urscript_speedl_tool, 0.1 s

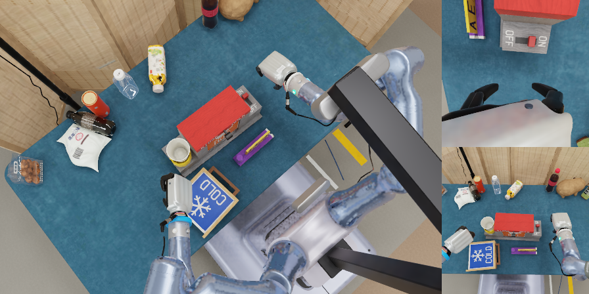R 166 1099 472, 0 100 -1, -69 1 72, 53, tips -1 66 132, 0 138 138, -11 89 83, -29 88 79, -49 93 78. L -157 1080 102, -49 86 15, 29 0 96, 53, tips 8 59 135, 10 132 143, 16 85 84, 33 86 78, 51 92 73. Camera 1292, 1 98 22, 100 -1 0

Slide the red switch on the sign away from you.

speedl(in_tool([-0.021, -0.013, -0.012, 0.00, 0.00, 0.00]), a=5) # right
rq_move(107) # right
set_thumb([0.000, 0.000, 0.000]) # right
set_index([0.000, 0.000, 0.000]) # right
set_middle([0.000, 0.000, 0.000]) # right
set_ring([0.000, 0.000, 0.000]) # right
set_little([0.000, 0.000, 0.000]) # right
speedl(in_tool([0.003, -0.023, 0.002, 0.07, -0.14, -0.05]), a=5) # left
rq_move(109) # left
set_thumb([0.000, 0.000, 0.000]) # left
set_index([0.000, 0.000, 0.000]) # left
set_middle([0.000, 0.000, 0.000]) # left
set_ring([0.000, 0.000, 0.000]) # left
set_little([0.000, 0.000, 0.000]) # left
